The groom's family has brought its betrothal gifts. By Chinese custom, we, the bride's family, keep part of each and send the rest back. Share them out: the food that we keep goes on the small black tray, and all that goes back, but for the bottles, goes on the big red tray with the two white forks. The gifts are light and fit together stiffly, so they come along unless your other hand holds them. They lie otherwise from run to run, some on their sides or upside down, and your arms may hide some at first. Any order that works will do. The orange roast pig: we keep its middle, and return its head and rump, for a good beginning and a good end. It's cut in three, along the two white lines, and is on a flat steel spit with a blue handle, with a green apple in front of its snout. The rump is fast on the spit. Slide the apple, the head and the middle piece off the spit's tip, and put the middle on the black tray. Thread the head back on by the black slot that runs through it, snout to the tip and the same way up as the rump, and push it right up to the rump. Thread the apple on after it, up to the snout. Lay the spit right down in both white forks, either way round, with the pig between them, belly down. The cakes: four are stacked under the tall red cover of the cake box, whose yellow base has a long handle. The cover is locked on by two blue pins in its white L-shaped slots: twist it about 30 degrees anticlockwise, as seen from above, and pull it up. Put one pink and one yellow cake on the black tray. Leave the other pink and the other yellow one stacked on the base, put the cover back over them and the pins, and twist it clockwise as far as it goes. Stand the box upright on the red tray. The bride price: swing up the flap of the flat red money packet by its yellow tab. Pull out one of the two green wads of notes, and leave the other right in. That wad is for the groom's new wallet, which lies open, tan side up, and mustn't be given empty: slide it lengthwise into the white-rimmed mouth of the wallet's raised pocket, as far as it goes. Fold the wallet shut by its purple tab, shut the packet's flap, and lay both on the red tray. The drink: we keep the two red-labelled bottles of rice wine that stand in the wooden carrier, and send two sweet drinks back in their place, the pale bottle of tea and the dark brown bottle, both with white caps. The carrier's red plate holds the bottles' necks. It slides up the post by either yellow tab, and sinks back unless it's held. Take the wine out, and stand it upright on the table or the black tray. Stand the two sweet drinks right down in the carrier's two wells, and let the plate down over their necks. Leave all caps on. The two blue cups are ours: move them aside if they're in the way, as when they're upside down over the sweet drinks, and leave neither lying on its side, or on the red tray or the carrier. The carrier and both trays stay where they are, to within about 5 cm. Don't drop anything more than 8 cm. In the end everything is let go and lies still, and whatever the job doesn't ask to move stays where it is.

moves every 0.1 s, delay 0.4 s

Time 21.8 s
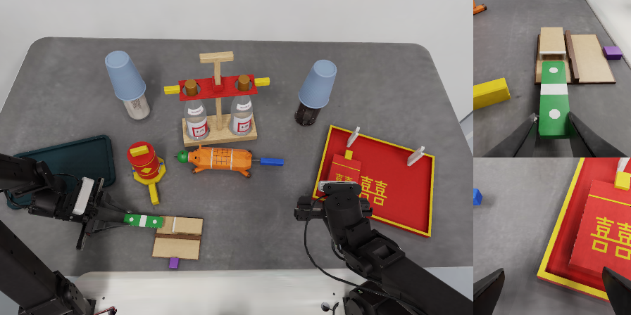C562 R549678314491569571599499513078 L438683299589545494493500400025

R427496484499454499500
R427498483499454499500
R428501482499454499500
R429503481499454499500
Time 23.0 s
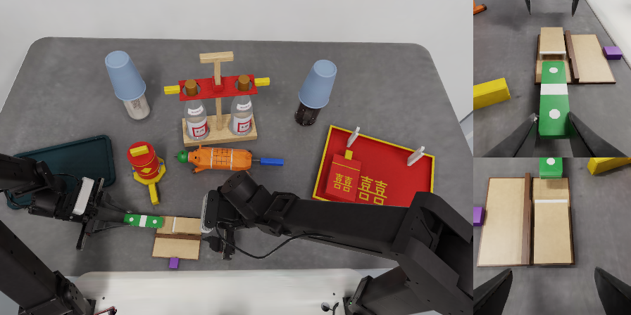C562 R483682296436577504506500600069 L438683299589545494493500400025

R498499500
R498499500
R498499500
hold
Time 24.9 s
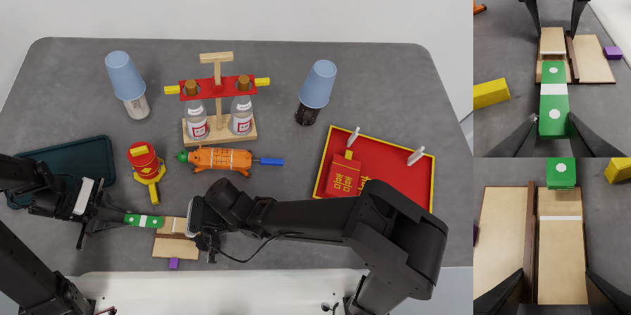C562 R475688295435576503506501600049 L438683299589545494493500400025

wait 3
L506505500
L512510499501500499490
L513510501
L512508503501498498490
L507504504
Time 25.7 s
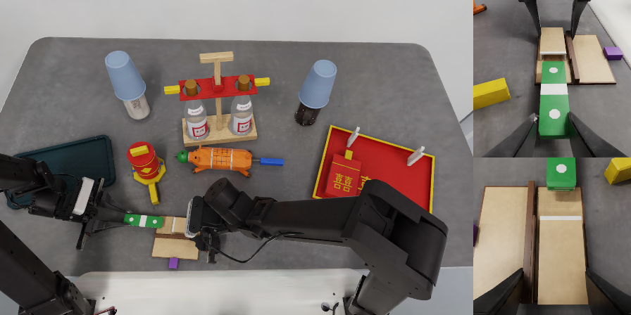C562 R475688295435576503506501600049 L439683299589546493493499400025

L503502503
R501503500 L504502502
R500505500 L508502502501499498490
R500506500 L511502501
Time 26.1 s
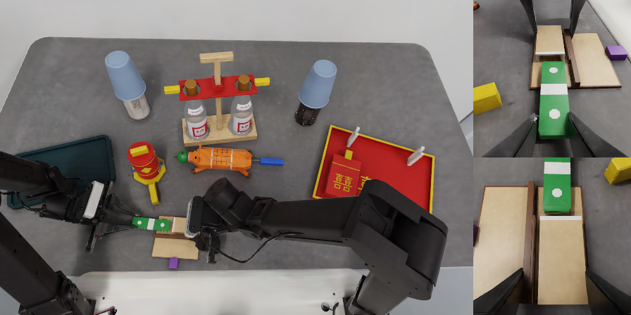C562 R475688295436576503505500600049 L443686299589545493493500400026

R501508500 L512502501
R502508500 L515502501500500499490
R504507500 L518502501500500498490
R505507500 L521502501
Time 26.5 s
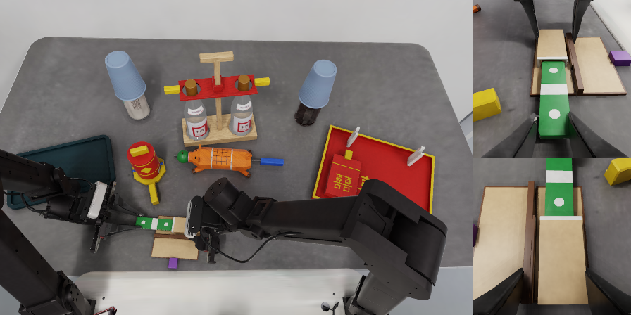C562 R475688295435576503505500600049 L445686298590543494493500400026

R505508500 L521501500
R505508500 L520500500500499498490
R505507500 L518500501
R505507500 L516501501
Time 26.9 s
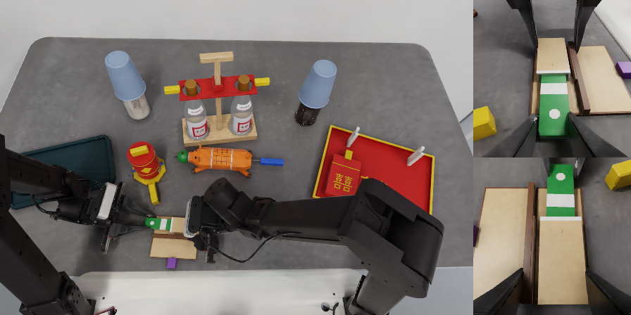C562 R474688295434575503504500600049 L451687298591542494493500400026

R505507500 L515501501
R503507499 L512500500
R501507498 L509500498
R499506498 L504500498500502498490
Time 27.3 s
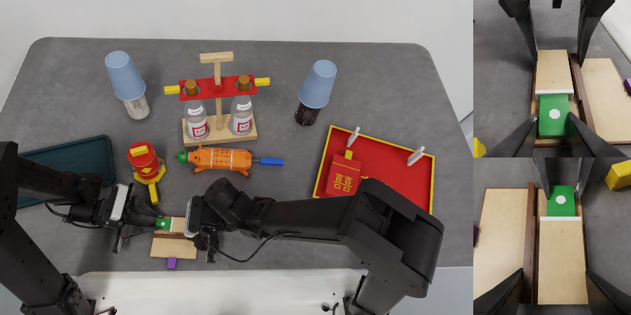C562 R475688296434575503505501600049 L457687298591542495495500400026

R499507498 L500500498500502498490
R500507498 L501500498501502498490
R500506498 L501500498
R500507497 L502500498
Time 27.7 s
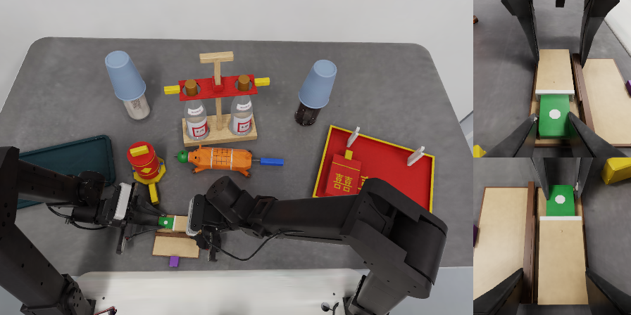C562 R476688296435575503506501600049 L458687299591542496496500400026

R501507497 L502500497
R501506498 L502500498
R501507497 L502500498
R501507497 L502500498
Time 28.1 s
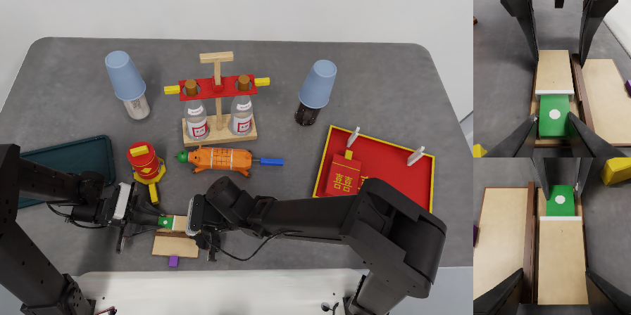C562 R475688296434575504506500600049 L458687299591541495495500400026

R501507498 L502500498
R501507497 L502500498
R501507497 L502500498
R501507498 L502500498
R501507497 L502500498
R501507498 L502500498
R500503499500500499506 L502500498
R500500500500500500500 L502500498
R500501500500500500520 L502500498
R500501499500500500520 L502500498
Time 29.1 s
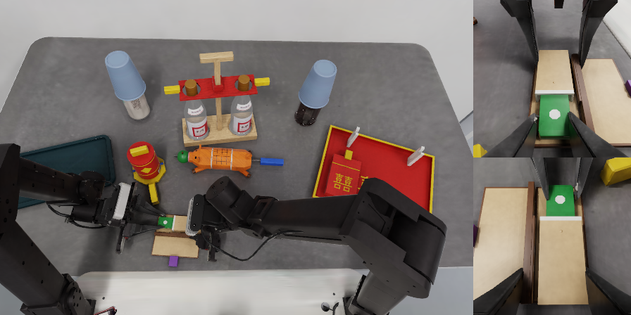C562 R475688296434575504506500600049 L458687299591541495495500400026

R501501498499500499513 L502501498
R501501496
R511489495
R521477494
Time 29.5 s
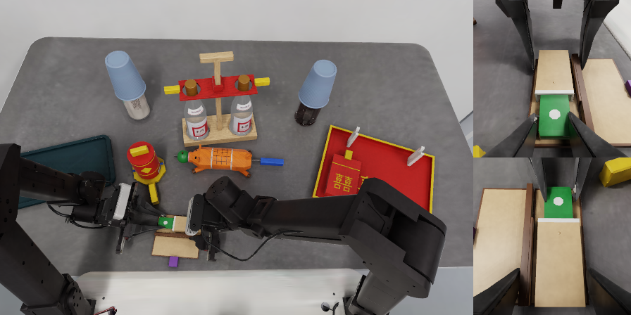C562 R475688297434575505506499600066 L458687298591541495494500400026

R513474491494515497495
R497477486490529495495 L499501502
R487484482486540493493 L499501502
R485485484485545493493
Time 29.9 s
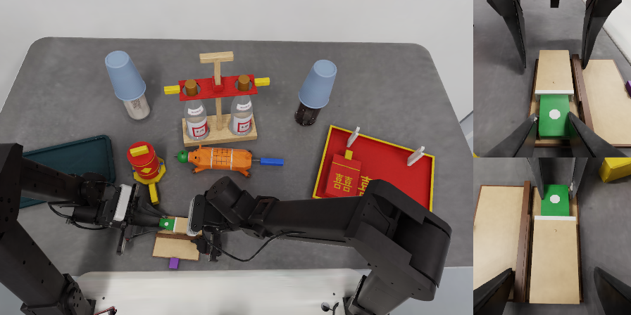C562 R479685296437577505507499600068 L459687298592540494494500400026

R486489485485547492493
R488494483485548491493
R489498482485548491493
R489500481486548491493
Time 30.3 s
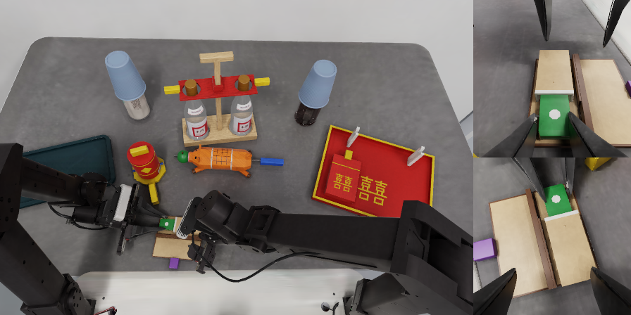C562 R476679290450584518545508589059 L459687298592540494494500400026

R490503482486548490493
R491506481486548490493
R494508484488540491493
R496508485490532493493
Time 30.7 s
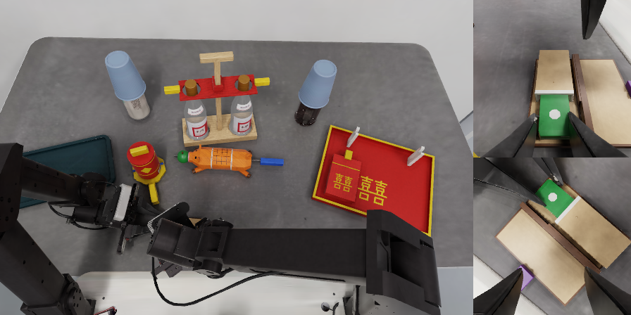C562 R470678282475593525586510550049 L459687298592540495494500400026

R497505489494519496493
R498503491497509498493
R499500495499504500495
R499499498
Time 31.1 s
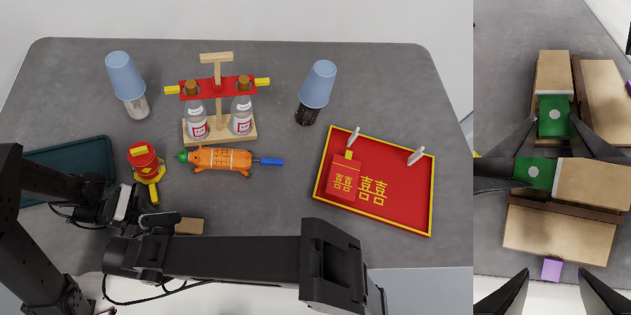C562 R466681277498598519600502503039 L458687298592540495494500400026

R499498500
hold
R499498500
hold
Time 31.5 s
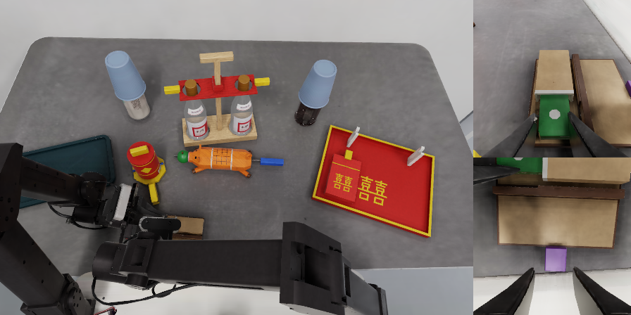C562 R466683274501598517600500496032 L458687298592540495494500400026

hold
hold
hold
hold
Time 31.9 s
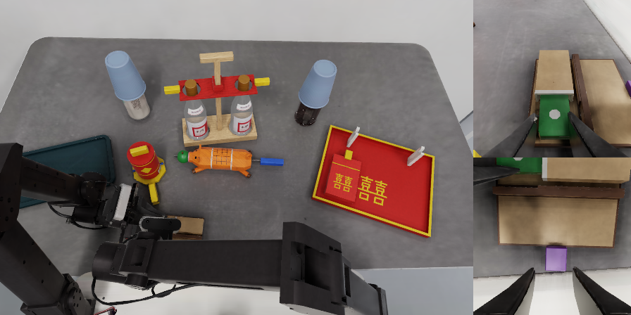C562 R465682274500598517600500495032 L458687298592540495494500400026

R501512502
R502524503500502500500
R502523503
R501515501
R499505500500500500495
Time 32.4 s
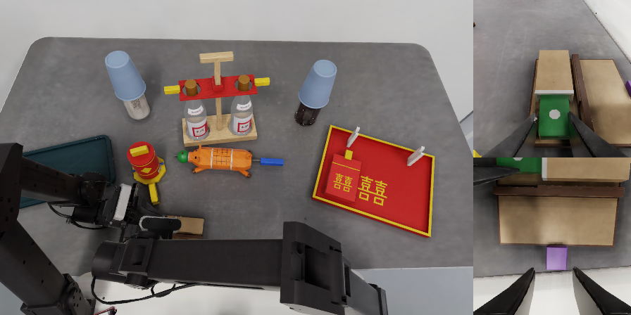C562 R466683275500599517600501494032 L458687298592540495494500400026

R500503500500500500495
R500502500500500500493
R500501500500500500493
R500501500500500500493
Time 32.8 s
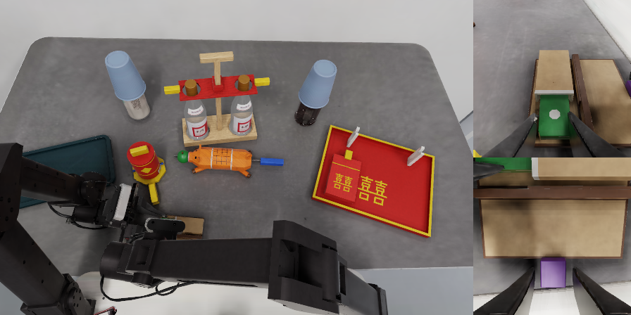C562 R466689275501599517600500492030 L458687298592540495494500400026

R500501500500500500493
R500501500500500500493
R500501500500500500495
R500501500500500500495
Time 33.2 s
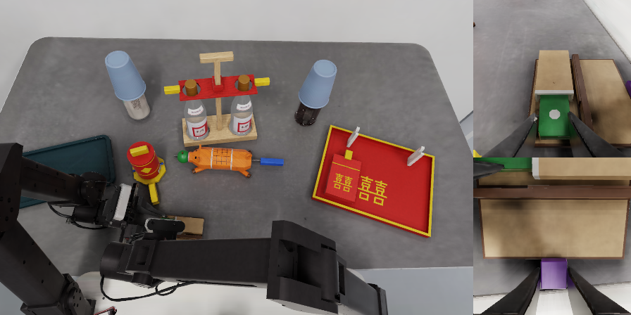C562 R466689275501599517600500492020 L458687298592540495494500400026

R500492501497500500506
R501483501494500500500
R501476504492500501500
R501473507492499501500
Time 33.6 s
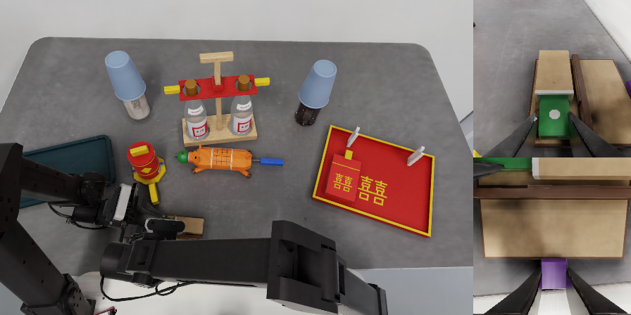C562 R466689275501599517600500492020 L458687298592540495494500400026

R502471511493499501500
R502473514493499501500
R502475518494499501500
R503478521494499501500
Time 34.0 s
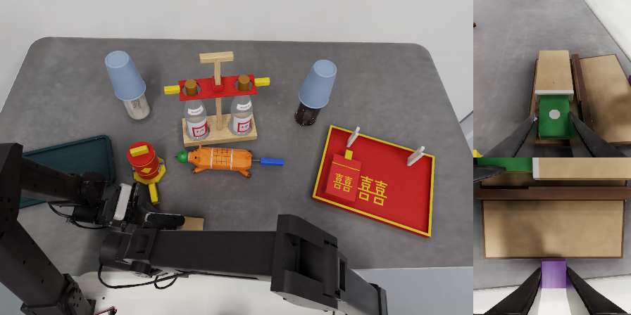C562 R466684276501600506600499492020 L458687299592540495494501400026

R503483523494499501500
R503487524493499501500
R504491527494499501500
R504494529495499501500
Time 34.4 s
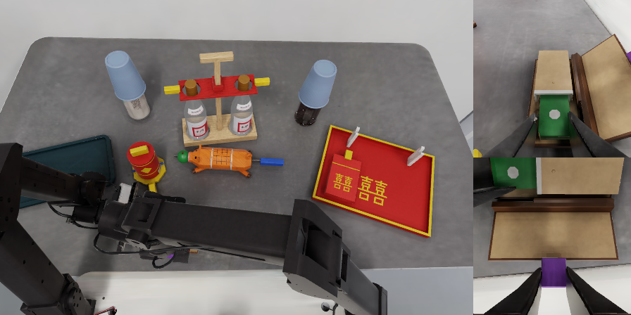C562 R466676281500600495600500492020 L458687299592540495494501400026

R503498526 L500500499499500500514
R502500523501499499500 L500500500499500500506
R502501520
R502502518503500500500 L502497500
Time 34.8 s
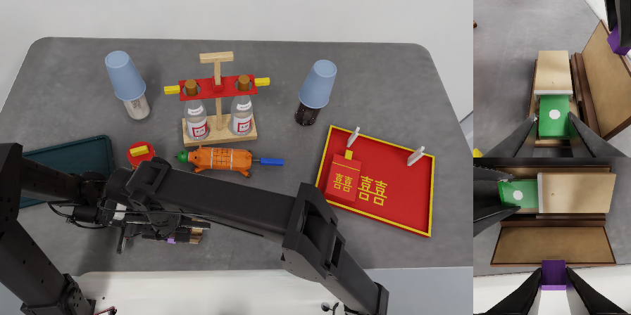C562 R467672288498598482600500492020 L458687299592540495494501400026

R502504519505500500500 L488491501
R502505521505500499500 L474485502
R502507523505500499500 L466480501
R503510523505500499500 L467478502501501497500
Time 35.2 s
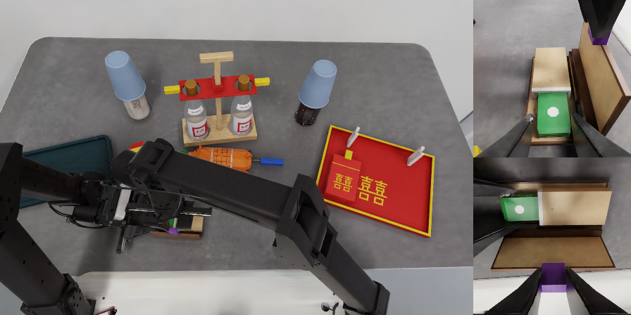C562 R467672291498597478600500493020 L458687299591541495494501400031

R504514523504499498500 L481483502502500497500
R504519526505499498500 L494489502502500496500
R504524527505499498500 L501494504502499496500
R503527525505499497500 L501495506502498497500
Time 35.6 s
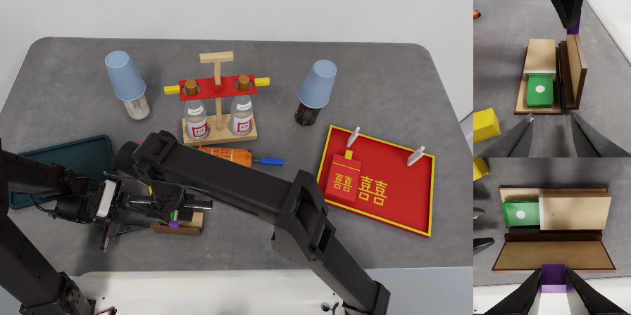C562 R467672296496598478600502491020 L446684299590543493493498400031

R503529517504498497500 L501495507502497498500
R502527510502498498500 L501494507502497497500
R501524505 L501495507502497497500
R499524503 L501496505501498498500
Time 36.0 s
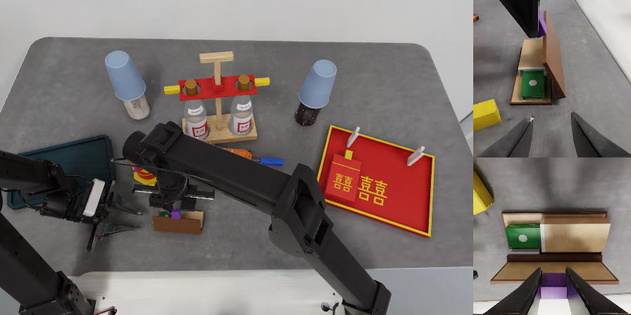C562 R468677304496598481600502490020 L444682298590542491491498400031

R499516502 L501498502
R499508501
R499503500
R499502500
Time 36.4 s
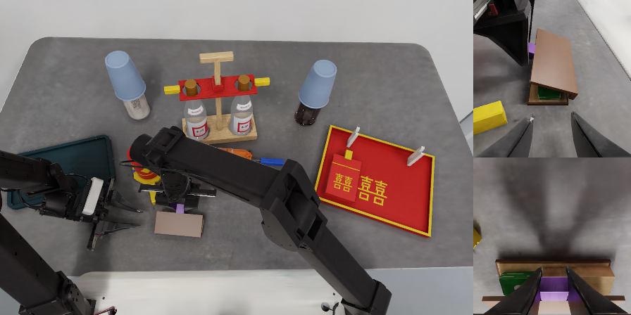C562 R468686307498598482600501491020 L444681299591541494493500400031

R500502500
R500502500
hold
hold
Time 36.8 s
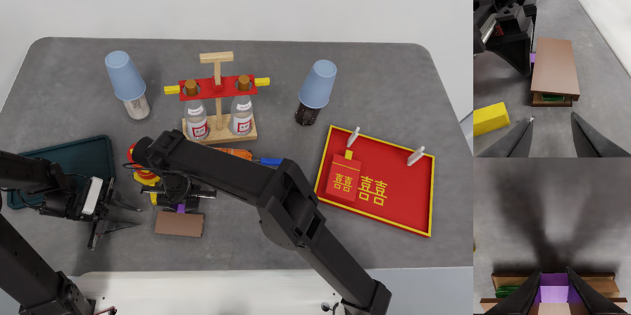C562 R468687307498598482600501492020 L444681300591540494493500400031

R500501500500500499514
R500500500500500499512
R500498500500500500507
R500495501
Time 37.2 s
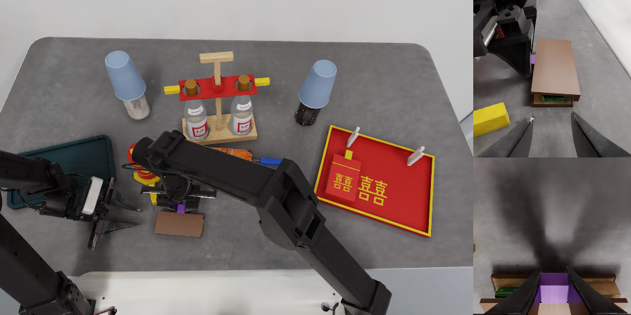C562 R468687307498598482600501492020 L445681300591540494493500400031

R501482502500498501500
R502468504501497501500
R504474500505482504515
R507488494509468507515
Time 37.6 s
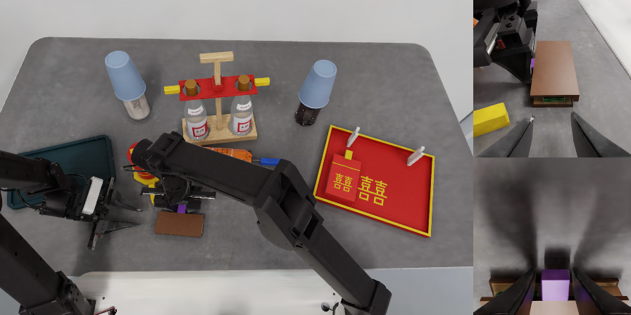C562 R468689307499598483600500493031 L445681300591540494493500400031

R507499491512459509522
R502500491514456511515
R500498493514456512521
R500497495514456513514
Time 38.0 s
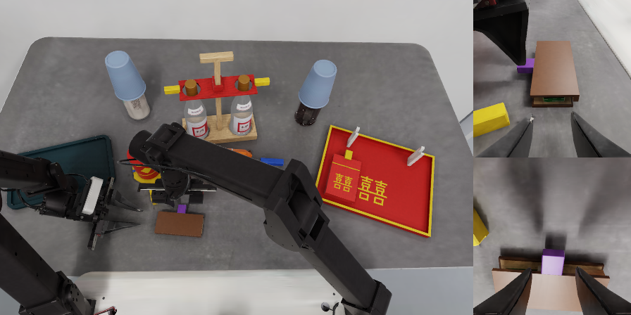C562 R471681307498599487599504511045 L445681300591540494493500400031

R500498494514456513508
R500497493514455512500
R499497493514455512500
R499497492514455513500
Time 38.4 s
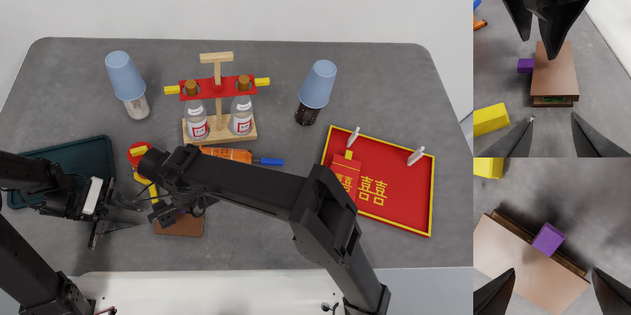C562 R473681302489599498578510562071 L445681300591540494493500400031

R498496492511463511500
R497496493508471510500
R496496495504483507500
R497496496502492504500
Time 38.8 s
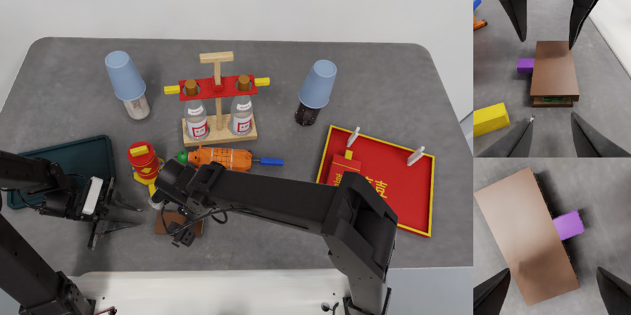C562 R476682299476597504533505594072 L445681300591540494493500400031

R496496497500497503500
R496497497499499503500
R496497498
R496497498
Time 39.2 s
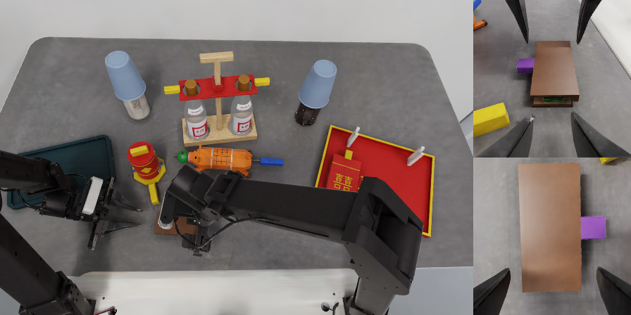C562 R477682297469595503509499600072 L445681300591540494493500400031

R496497498
R496497498
R497497499
R499498499
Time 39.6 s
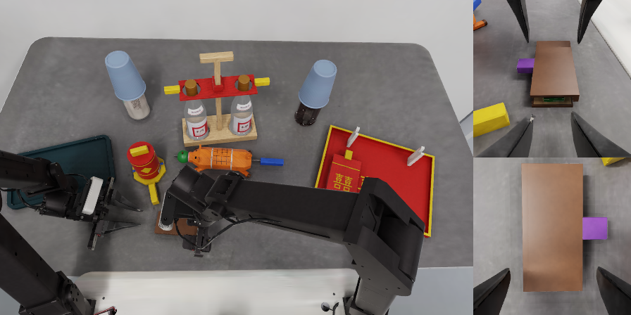C562 R477682297469595503508499600072 L445681300591540494493500400031

hold
hold
hold
hold
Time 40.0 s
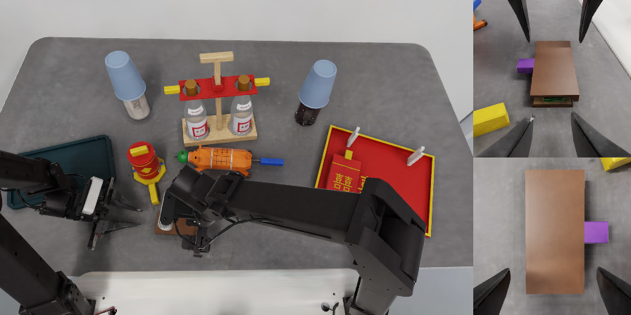C562 R476681297467594502508500600072 L445681300591540494493500400031

R497508501
R494515502
R493520501
R493521501
R494516501
R496511500
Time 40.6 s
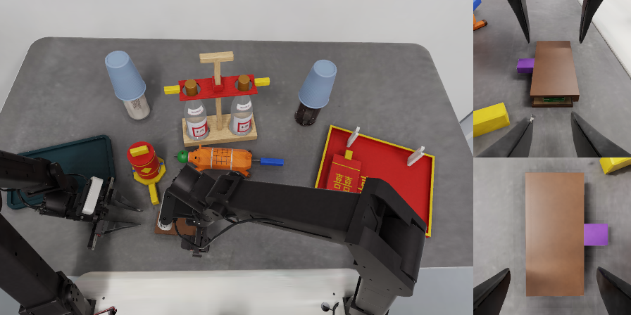C562 R475683297466594502508500600072 L445681300591540494493500400031

R498505499
R499504499
R500503499
R500503499
